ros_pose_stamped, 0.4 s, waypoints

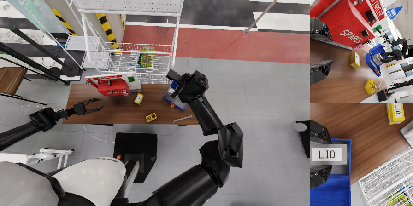R 514 -390 150, 12 22 -97, 87 -50 -1, 45. L 416 149 149, 39 -88 -26, -87 -26 -41, 43. Camera 240 -253 854, 26 0 -97, 2 -100 0
right_pose: {position: {x: 0.5138, y: -0.3898, z: 0.1503}, orientation: {x: -0.859, y: -0.497, z: -0.105, w: 0.065}}
right_gripper: {position: 0.0446}
left_pose: {position: {x: 0.4157, y: 0.1495, z: 0.1489}, orientation: {x: 0.553, y: -0.569, z: 0.570, w: 0.212}}
left_gripper: {position: 0.0427}

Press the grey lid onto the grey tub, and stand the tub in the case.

right_pose: {position: {x: 0.5195, y: -0.3953, z: 0.1504}, orientation: {x: -0.865, y: -0.486, z: -0.110, w: 0.062}}
right_gripper: {position: 0.0000}
left_pose: {position: {x: 0.4158, y: 0.1494, z: 0.1491}, orientation: {x: 0.555, y: -0.571, z: 0.568, w: 0.209}}
left_gripper: {position: 0.0429}
